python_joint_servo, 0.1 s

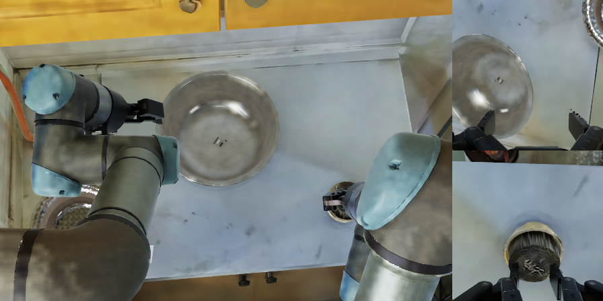R joints 69 -47 140 -204 -83 -19, 486 -218 75, 38 0 -93, 0 100 0, 40. L joints 83 -55 106 -154 -109 -8, 639 178 181, 16 -34 -93, 3 94 -34, 88. Camera 107 67 1465, 34 -4 -94, -11 -99 0
right.servo_j([1.200, -0.826, 2.443, -3.560, -1.442, -0.335])
right.gripper.move(0.040)
left.servo_j([1.444, -0.958, 1.856, -2.695, -1.907, -0.144])
left.gripper.move(0.088)

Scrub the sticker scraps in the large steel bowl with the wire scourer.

right.servo_j([1.199, -0.793, 2.436, -3.586, -1.442, -0.335])
right.gripper.move(0.033)
left.gripper.move(0.087)
